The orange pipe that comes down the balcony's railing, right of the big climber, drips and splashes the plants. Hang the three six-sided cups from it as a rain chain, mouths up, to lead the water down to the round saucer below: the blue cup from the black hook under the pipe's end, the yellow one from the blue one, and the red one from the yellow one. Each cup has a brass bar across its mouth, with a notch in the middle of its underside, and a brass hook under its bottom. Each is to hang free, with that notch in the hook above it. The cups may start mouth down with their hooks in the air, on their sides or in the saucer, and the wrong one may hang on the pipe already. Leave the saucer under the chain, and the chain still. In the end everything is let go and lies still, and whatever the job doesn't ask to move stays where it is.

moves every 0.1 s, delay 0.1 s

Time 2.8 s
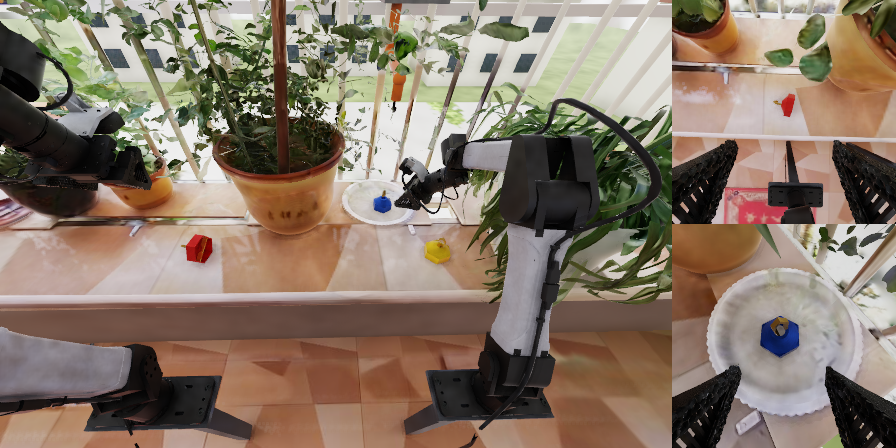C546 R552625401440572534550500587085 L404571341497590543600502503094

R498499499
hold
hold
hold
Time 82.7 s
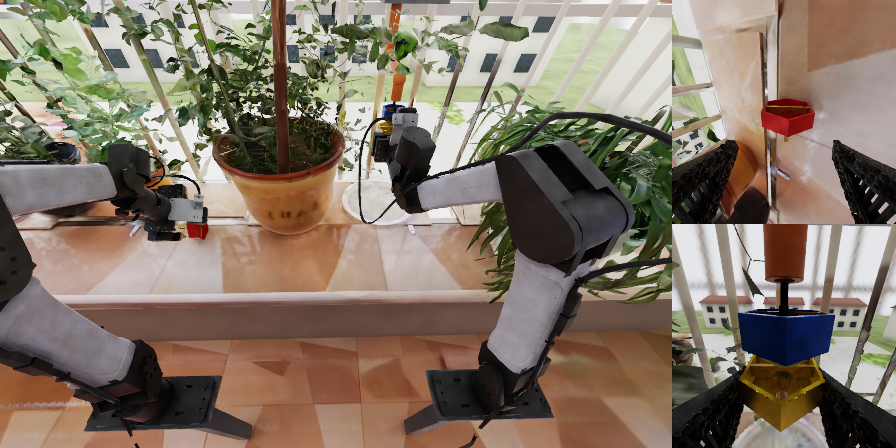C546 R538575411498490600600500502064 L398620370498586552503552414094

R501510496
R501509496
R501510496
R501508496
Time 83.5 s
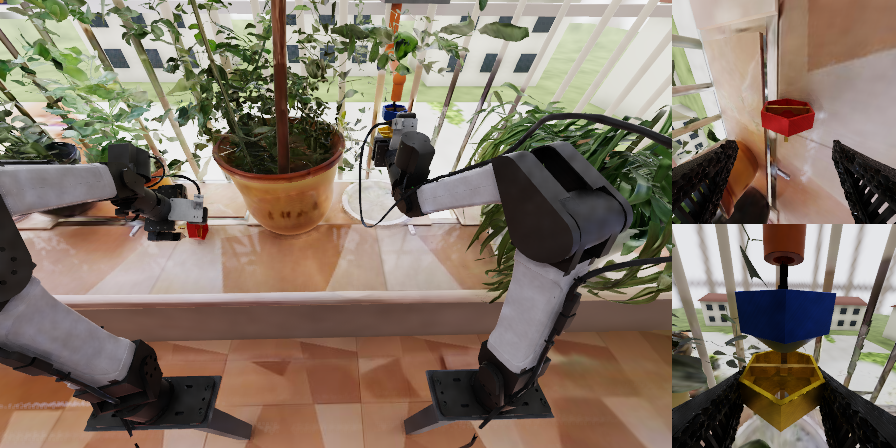C546 R539577410498491600600500502064 L398620370498586552503552414094

hold
hold
R500500500500500500525 L501505501501500501500
R500501501500500500525 L501510502
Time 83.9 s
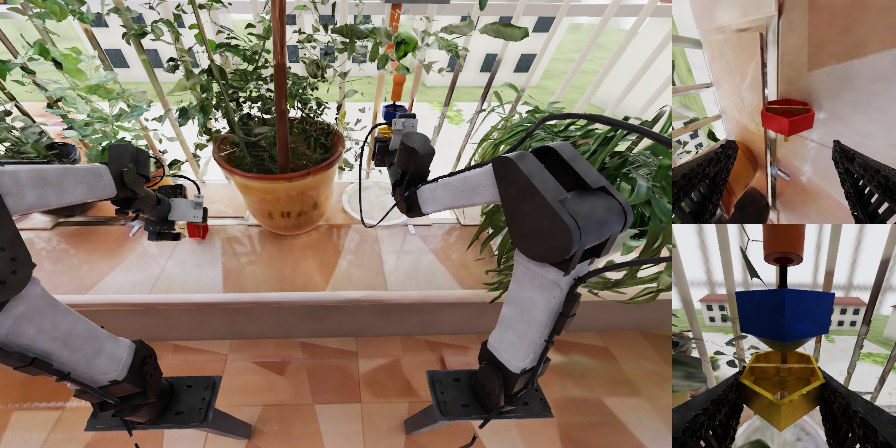C546 R539577410498491600600500502065 L398620370498586552503552414094

R500500501500500500522 L503518508502500501500
R500502500 L504526513503500502500
R502493495501502500500 L503533517501500501500
R504483489504504501500 L501536518
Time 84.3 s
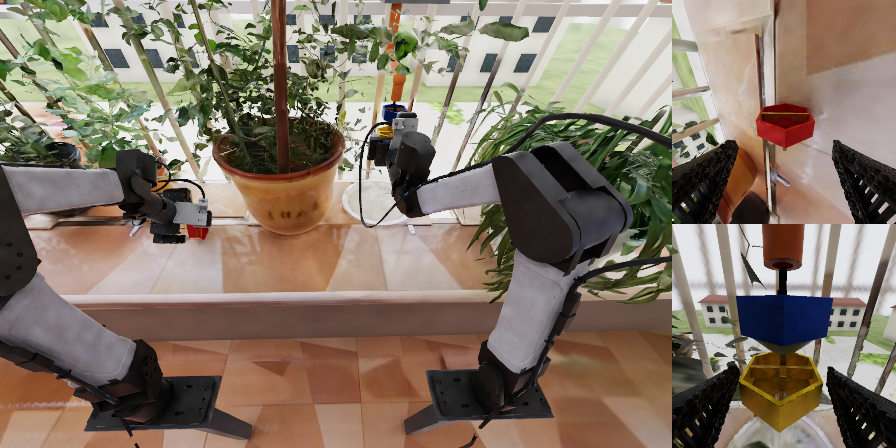C546 R539577409498490599600500502087 L400626372498586551501551414094

R505483477504505501500 L498528520
R505482466505504501500 L497520520
R503491459503502501500 L498511516503499501500
R503500458501499500500 L498505513
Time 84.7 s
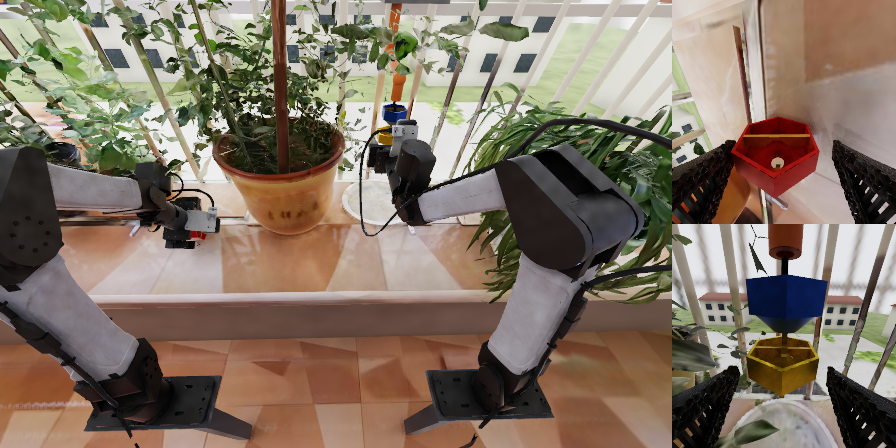C546 R538579402498492600600500502087 L400635375499587550501550413094

R504499471 L498499511503499501500
R504494485 L498497510503499501500
R503484494504502501500 L498497509503499501500
R503482495504502501500 L498497509503499501500
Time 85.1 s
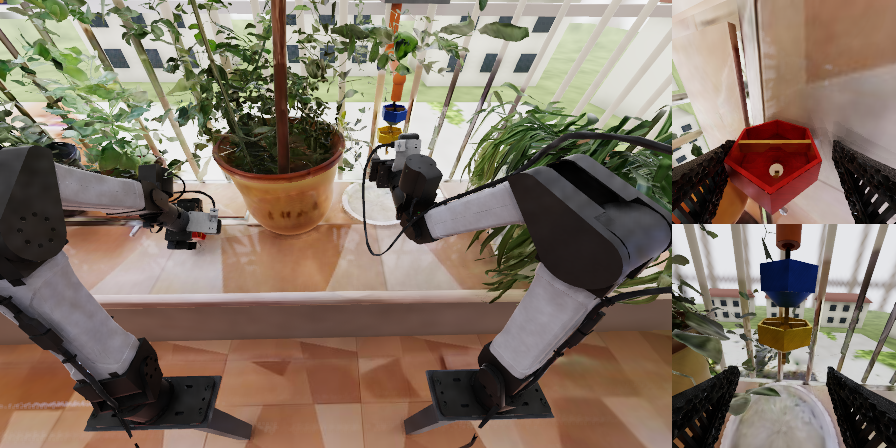C546 R538583396496494600600499504087 L400636376499587550501550413094

R503483495504502501500 L498497510503498501500
R502483495503502501500 L499497508
R503485496503502501500 L499497506
R503490497 L499498503
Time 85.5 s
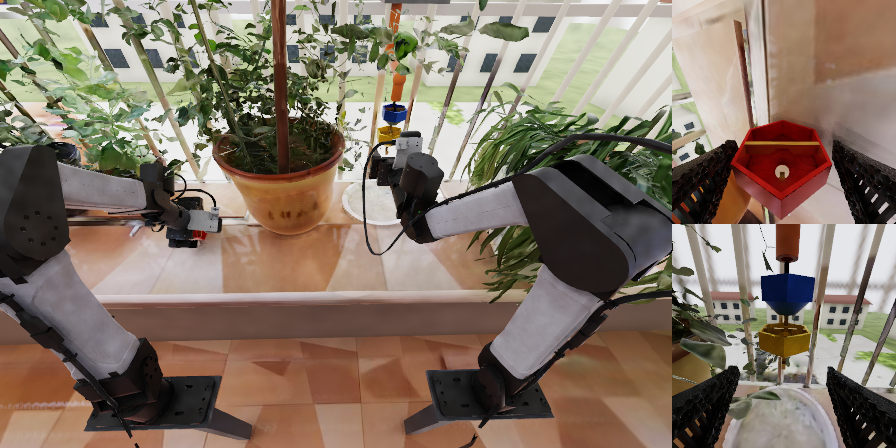C546 R539579395497491600600500503087 L399635378497585552502552415094

R502498500
hold
hold
R499502501
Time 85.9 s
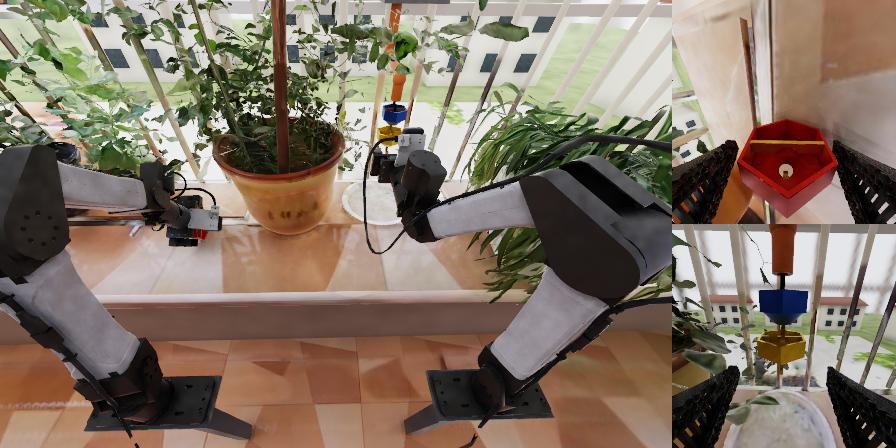C546 R539579395498490600600500502087 L399635378497585552502552415094

hold
R499502501
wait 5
L500500499499501500460
L500501499499501500460
L500501499499501500460
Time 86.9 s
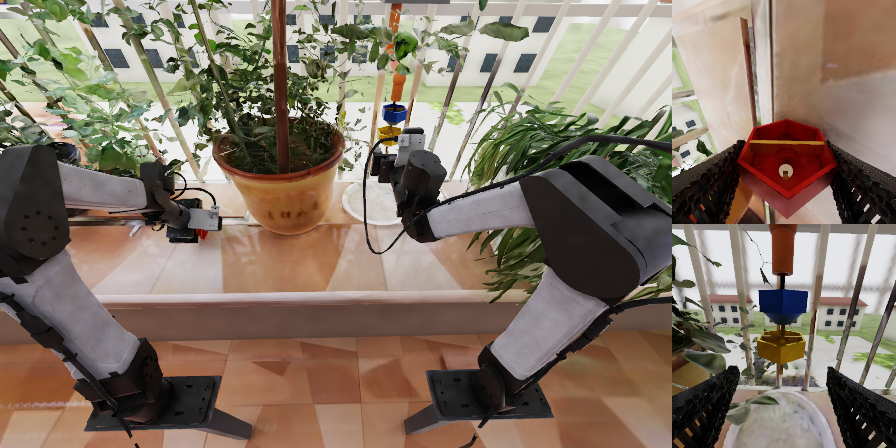C546 R539579395498490600600500502087 L399635379497585552502552415072

L500500499500501500460
L502503492496501499460
L504507484492501498460
L503496480492500498490
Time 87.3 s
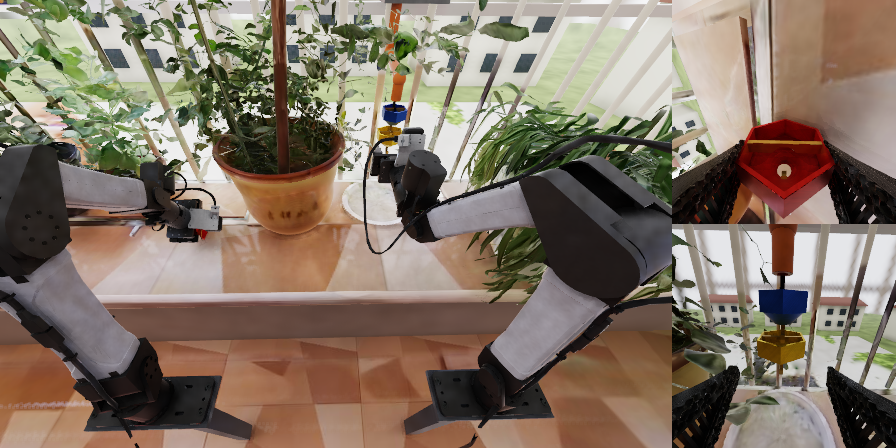C546 R539579395498490600600500502087 L399635378497586552502552414072

L502485476493498497490
L509476470496492495490
L517468466499486492490
L531466465506477487490
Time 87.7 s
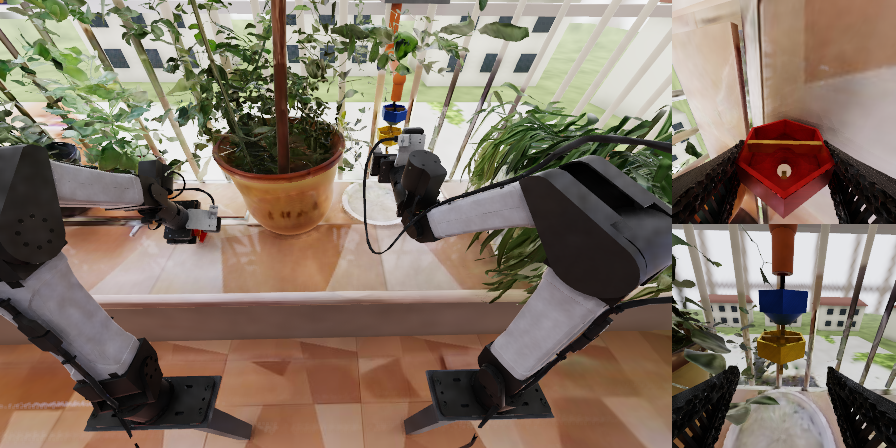C546 R539579395498490600600500502087 L401631373498588548508548412072

L545473462509471483490
L556487455507466478490
L558494454507462476490
L559495459507460473490
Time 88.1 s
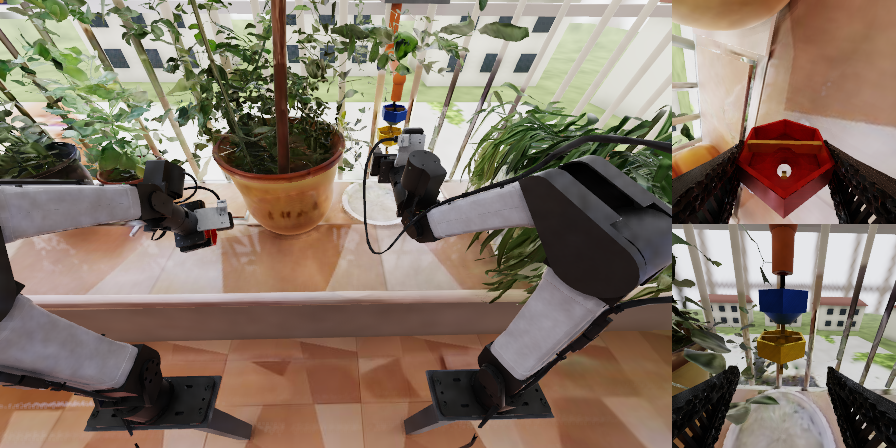C546 R539579395498491600600500502087 L419626360500586552536548420072

L558494464508458471490
L560491474508457468490
L561490480508457466490
L564489489507457463490
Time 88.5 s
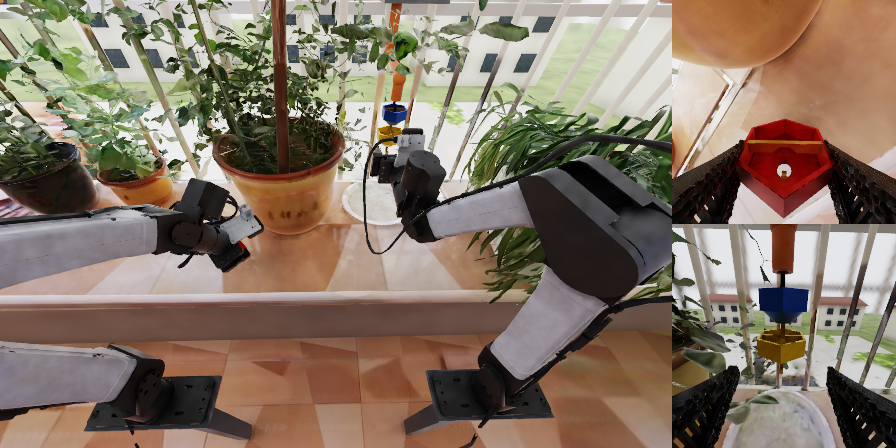C546 R539579395498491600600500502087 L444625348506584555569536437072

L567489495506458461490
L569489503504459460490
L573487511503460458490
L575482521503461457490
